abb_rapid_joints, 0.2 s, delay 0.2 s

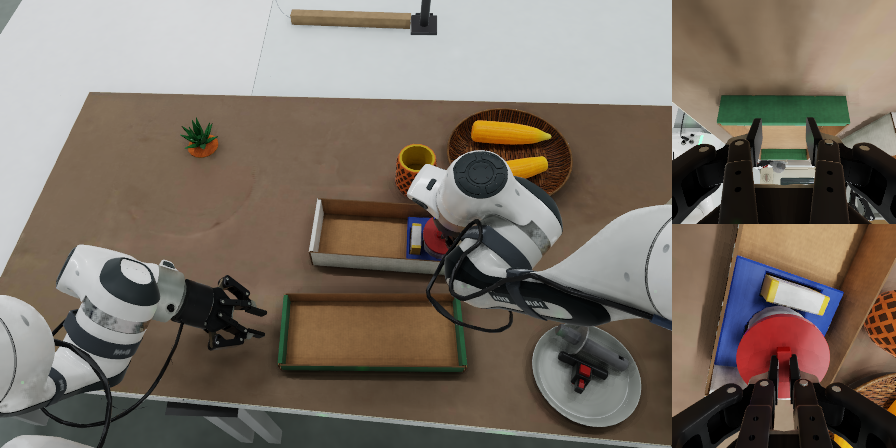R joints 12 7 17 -131 -26 151 -56, 515 -100 84, 29 0 -96, 91 30 28, 12. L joints -12 -21 11 -169 -62 130 -45, 309 248 57, 5 -72 -70, 100 7 0, 40. Camera -4 16 949, 52 10 -85, 10 -99 -6
T_ROB_R: MoveAbsJ [11.6,6.6,16.8,-130.6,-26.0,151.2,-55.6], vmax, fine, tool0;
T_ROB_R: g_MoveTo 11.8;
T_ROB_L: MoveAbsJ [-11.7,-21.0,10.5,-168.6,-61.5,129.7,-45.3], vmax, fine, tool0;
T_ROB_L: g_MoveTo 40.4;

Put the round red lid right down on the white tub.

T_ROB_R: MoveAbsJ [12.0,7.5,16.3,-130.7,-27.3,151.9,-54.5], vmax, fine, tool0;
T_ROB_R: g_MoveTo 0.0;
T_ROB_L: g_MoveTo 40.0;
